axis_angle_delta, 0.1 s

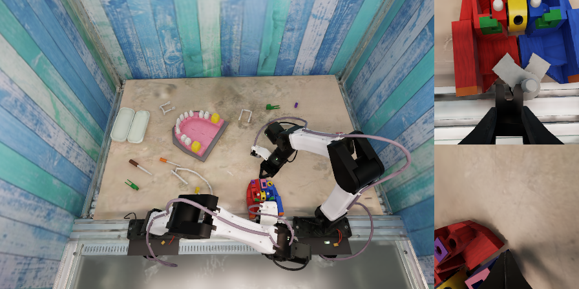R 197 -104 22, -26 42 -87, 68 -56 -47, 0. L 9 -87 49, 56 -3 -83, -3 -100 2, 21. Camera -176 59 924, 50 1 -86, -1 -100 -2

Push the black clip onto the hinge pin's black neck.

right position: -0.1 -0.3 0.0; rotation: -1.00 0.00 0.09 1.3
left position: -0.7 -0.4 0.3; rotation: 0.21 0.96 0.19 2.6; gripper: 1.0
